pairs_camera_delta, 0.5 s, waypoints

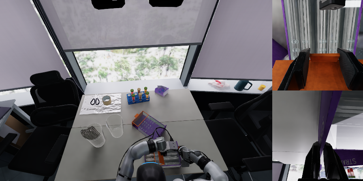R 301 419 892, 0 28 96, -100 6 -1, 5. L 192 418 853, 28 66 69, 3 72 -70, 40. Camera 1020, -3 -69 -72

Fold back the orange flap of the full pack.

R: position x=+0 y=+0 z=+0 grip=-5 | L: position x=-2 y=+0 z=+1 rotation rx=-0.3 ry=-0.9 rz=+0.4 grip=+18
